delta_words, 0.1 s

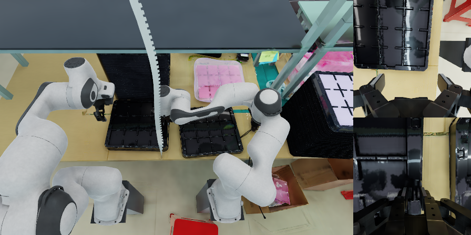R -51 1070 559, 1 100 0, 100 -1 -1, 20. L -333 815 482, 2 100 -1, 3 -1 -100, 85. Camera 1135, 1 87 49, 100 -1 0

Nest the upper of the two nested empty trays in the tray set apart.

R left 1 down 9 away 1 tipaway 0 close 19
